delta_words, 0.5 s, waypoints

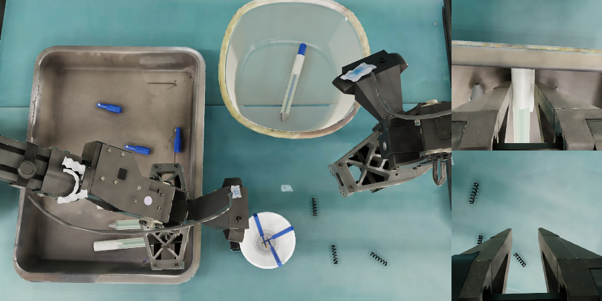R 210 673 155, 0 100 5, 92 -2 40, 21. L -87 796 93, -1 100 0, 3 0 -100, 17. Camera 812, 0 97 26, 100 0 0

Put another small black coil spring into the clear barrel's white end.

R right 33 down 20 near 88 tipnear 2 ccw 22 tipright 1 open 1 L up 56 away 1 tipaway 0 close 17
